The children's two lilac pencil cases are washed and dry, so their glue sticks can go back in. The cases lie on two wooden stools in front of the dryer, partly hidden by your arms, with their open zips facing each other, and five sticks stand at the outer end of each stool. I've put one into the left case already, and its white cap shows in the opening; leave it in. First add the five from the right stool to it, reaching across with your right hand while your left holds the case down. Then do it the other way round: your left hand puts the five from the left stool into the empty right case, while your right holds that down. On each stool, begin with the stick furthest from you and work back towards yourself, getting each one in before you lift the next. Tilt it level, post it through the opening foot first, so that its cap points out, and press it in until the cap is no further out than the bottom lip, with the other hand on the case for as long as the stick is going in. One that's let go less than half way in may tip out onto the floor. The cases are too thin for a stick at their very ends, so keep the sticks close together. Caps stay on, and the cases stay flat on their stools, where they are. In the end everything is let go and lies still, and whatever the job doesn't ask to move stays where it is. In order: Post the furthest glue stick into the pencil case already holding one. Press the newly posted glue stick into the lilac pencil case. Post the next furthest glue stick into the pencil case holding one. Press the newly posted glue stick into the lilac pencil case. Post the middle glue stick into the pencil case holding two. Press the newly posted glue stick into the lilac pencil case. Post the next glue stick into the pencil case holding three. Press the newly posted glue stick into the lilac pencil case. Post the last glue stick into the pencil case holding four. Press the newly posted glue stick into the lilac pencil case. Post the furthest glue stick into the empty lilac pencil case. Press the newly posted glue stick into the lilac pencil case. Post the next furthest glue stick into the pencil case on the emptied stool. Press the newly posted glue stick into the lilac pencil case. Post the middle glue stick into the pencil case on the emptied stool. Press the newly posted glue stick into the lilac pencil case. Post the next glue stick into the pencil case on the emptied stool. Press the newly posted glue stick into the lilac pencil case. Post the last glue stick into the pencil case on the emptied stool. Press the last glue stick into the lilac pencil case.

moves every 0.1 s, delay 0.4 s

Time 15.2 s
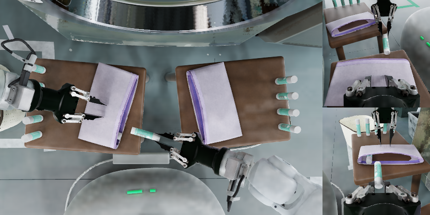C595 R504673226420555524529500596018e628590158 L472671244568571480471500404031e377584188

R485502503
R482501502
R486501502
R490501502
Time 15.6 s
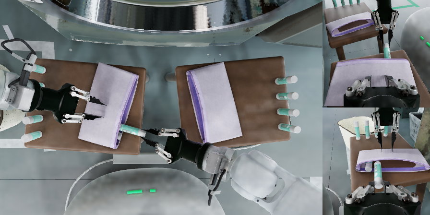C595 R495675229420554524530501596018e623598163 L472671244568571480471500404031e377584188

R491501502
R492501501
R492500501
R493501501
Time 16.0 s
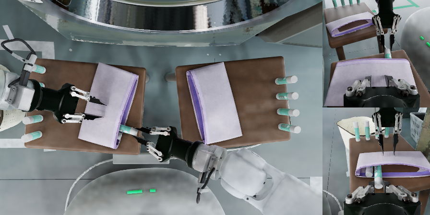C595 R489675230420554524530501596018e620601166 L472671244568571480471500404031e377584188

R494501501
R497501500
hold
hold
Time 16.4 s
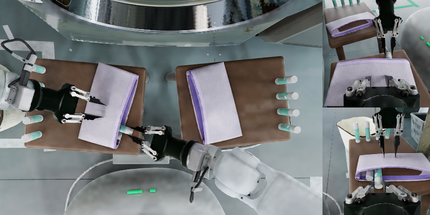C595 R486676231420555524530501596018e619602167 L472671244568571480471500404031e377584188

hold
R504500499501500499514
R508499498501500499509
R509499496500500500506
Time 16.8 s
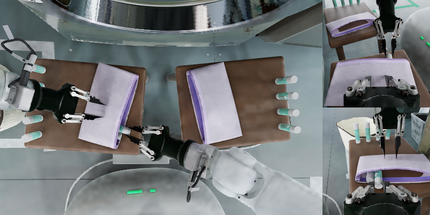C595 R484676231420554524529501596018e618603167 L472671244568571480471500404031e377584188

R509500496
R508500496
R508499497
R508499497
R505499497
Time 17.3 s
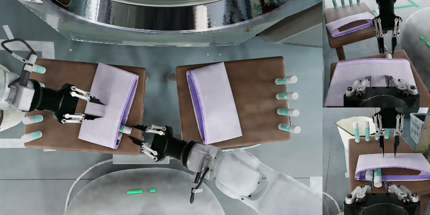C595 R487675230420555525530500595026e619602166 L472671244568571480471500404031e377584188

R502500498
hold
hold
hold
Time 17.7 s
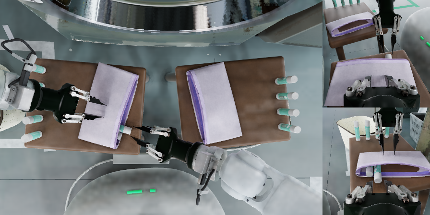C595 R490675230420555525530500596026e621600165 L472671244568571480471500404031e377584188

R499500500500500500483
R498500500500499500483
R493500502500499500488
R490500504
R489500504
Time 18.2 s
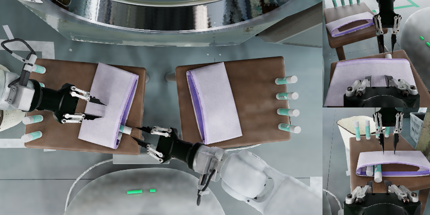C595 R490676229420555525530500596026e621600165 L472671244568571480471500404031e377584188

R491500504
R492500504
R492500504
R492500504
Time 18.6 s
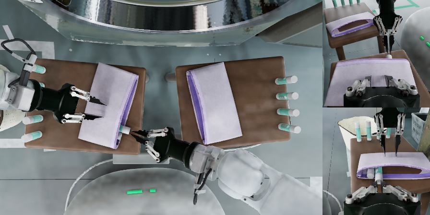C595 R487675230420555524529500596007e620601166 L472671244568571480471500404031e377584188

R493500503
R496500502
R499501502
hold
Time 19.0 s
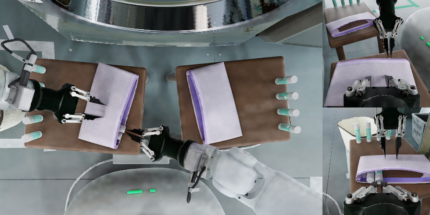C595 R484675231420555524529500596007e618603168 L472671244568571480471500404031e377584188

hold
hold
hold
hold
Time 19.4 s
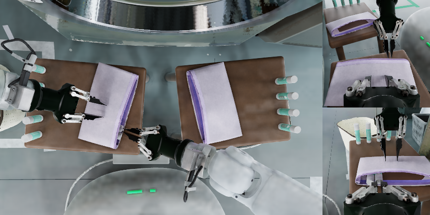C595 R483675231420555524529500596007e617604169 L472671244568571480471500404031e377584188

hold
R514490497501498496530
R529479494503495492530
R535475496506492488521
R535479498506491486506
R521486499504494492500
R522489499503494492500
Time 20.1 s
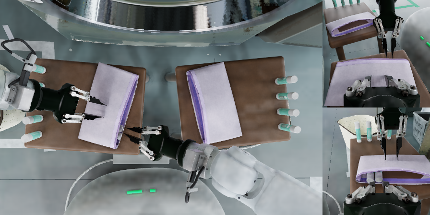C595 R486674230421558522526498596023e619601169 L472671244568571480471500404031e377584188

R529488498504491488500
R522488503504495492500
R522490501504495492500
R530490500504491488500
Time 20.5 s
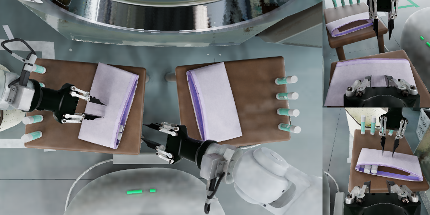C595 R498666230429568519515488598036e625591168 L472671244568571480471500404031e377584188

R523490503504494491500
R523492503504495491500
R529492501504492488500
R522492504503495492500
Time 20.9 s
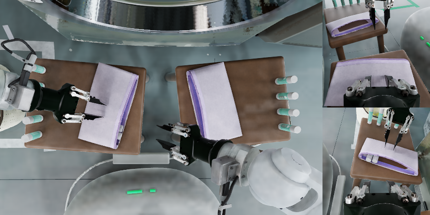C595 R508662231437576516502481598036e628584168 L472671244568571480471500404031e377584188

R523493503503494492500
R531493503505491488500
R523493505504495492500
R522494503503495492500
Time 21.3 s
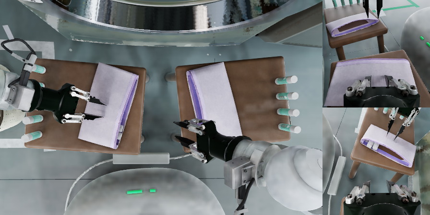C595 R518658233447583516489475596036e629577168 L472671244568571480471500404031e377584188

R530494504504492488500
R522494505503494492500
R522495504503494492500
R531495506505492488500
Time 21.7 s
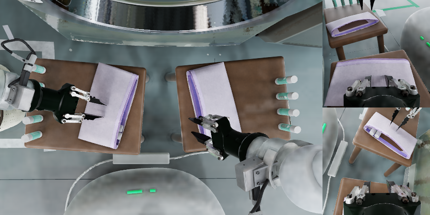C595 R527656235456588517479471593036e631574168 L472671244568571480471500404031e377584188

R523495505504495491500
R522497504503494491500
R530496506504491488500
R522496505503495492500
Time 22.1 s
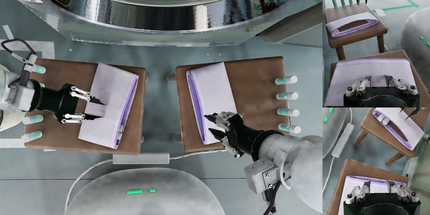C595 R538653238468593518463470588036e631570167 L472671244568571480471500404031e377584188

R523498505503495492500
R531498508504492488500
R523498506503495492500
R523499506503495492500
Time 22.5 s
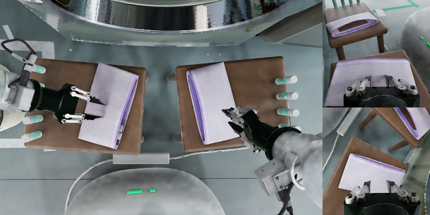C595 R548651241480595522450471581036e632567167 L472671244568571480471500404031e377584188

R532499509504492488500
R523499506503495491500
R523500506503495491500
R531501509504492488500
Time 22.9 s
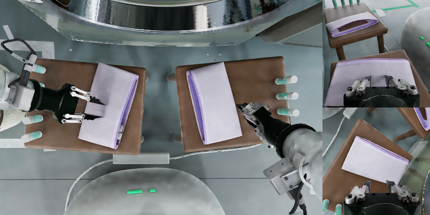C595 R558651244490596526439473575036e633566165 L472671244568571480471500404031e377584188

R523501505503495492500
R524503505503495492500
R531503510504492488500
R522503505502495492500
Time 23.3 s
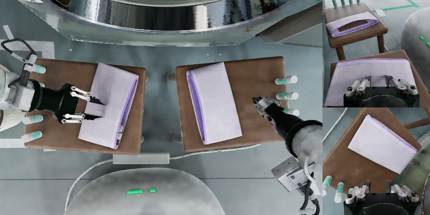C595 R566650248500595531430478568036e633565165 L472671244568571480471500404031e377584188

R519505505502495493500
R523506508504494491500
R523508506503495491500
R513505502501497495500
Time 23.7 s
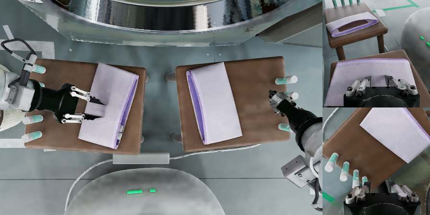C595 R578650253511592538420486558036e634564162 L472671244568571480471500404031e377584188

R510506502501498496500
R511506504501497496500
R510508502501497496500
R509505502501498496500
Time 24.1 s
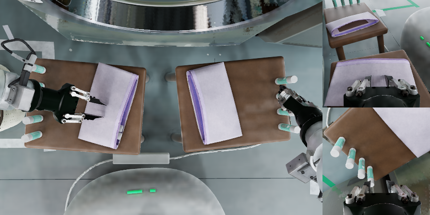C595 R586652256518588544414492551036e634564161 L472671244568571480471500404031e377584188

R508506500500499497500
R507505502501498497500
R506505502501498497500
R506505501500498497500
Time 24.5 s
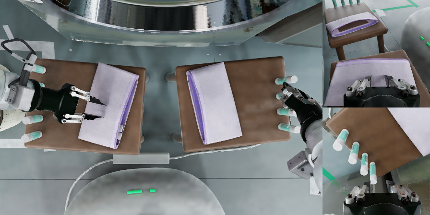C595 R589654259521586547412496547036e634564161 L472671244568571480471500404031e377584188

R504504501
R501503500
hold
hold
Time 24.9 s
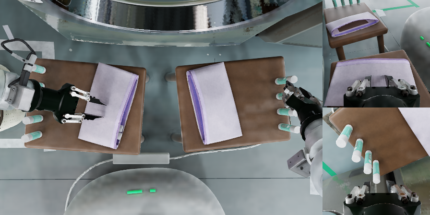C595 R592655260524584549410499544036e634565160 L472671244568571480471500404031e377584188

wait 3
R502505503
R503509505
R504511505
R503509504
R502507504
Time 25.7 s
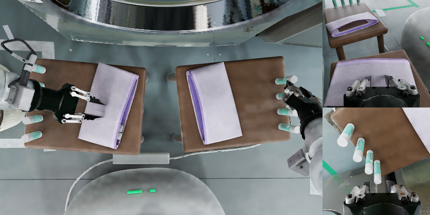C595 R592657260524584549410500544036e634565161 L472671244568571480471500404031e377584188

R502506504
R502506503
R503506503
R502505503
